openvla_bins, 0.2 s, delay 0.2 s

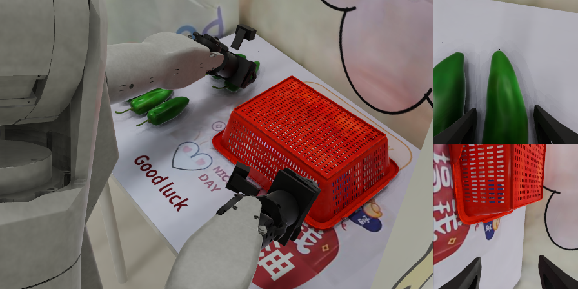R 148 89 932, 53 -11 84, 39 -85 -35, 53. L 68 -176 1391, 47 11 88, 76 45 -46, 54. Base. Head 0 62. Camera 870, 0 -72 -70

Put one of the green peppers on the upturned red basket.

128 128 128 128 128 128 153 130 128 127 126 128 125 123 128 128 128 128 128
